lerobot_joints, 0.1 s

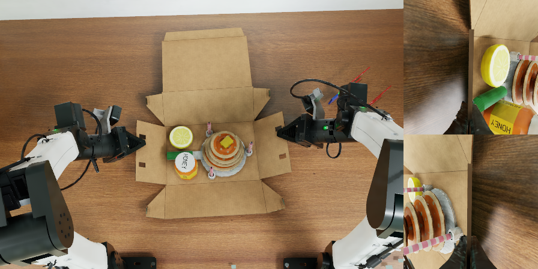R joints -9 105 55 -31 -51 -1, 336 -169 56, 21 75 -63, 3 -65 -76, 2. L joints 14 99 48 -29 50 0, 314 199 54, 30 -71 -63, 4 -65 76, 2. Camera 17 12 867, 36 3 -93, 0 -100 -3
{"right_j1.pos": -9.1, "right_j2.pos": 104.9, "right_j3.pos": 55.1, "right_j4.pos": -31.4, "right_j5.pos": -51.2, "right_j6.pos": -1.0, "right_grip.pos": 3, "left_j1.pos": 14.2, "left_j2.pos": 99.0, "left_j3.pos": 47.6, "left_j4.pos": -29.4, "left_j5.pos": 49.8, "left_j6.pos": 0.4, "left_grip.pos": 3}

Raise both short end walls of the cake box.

{"right_j1.pos": -1.9, "right_j2.pos": 95.8, "right_j3.pos": 56.3, "right_j4.pos": -32.0, "right_j5.pos": -35.8, "right_j6.pos": 6.3, "right_grip.pos": 0, "left_j1.pos": 6.5, "left_j2.pos": 91.6, "left_j3.pos": 49.1, "left_j4.pos": -30.7, "left_j5.pos": 35.3, "left_j6.pos": -7.2, "left_grip.pos": 0}
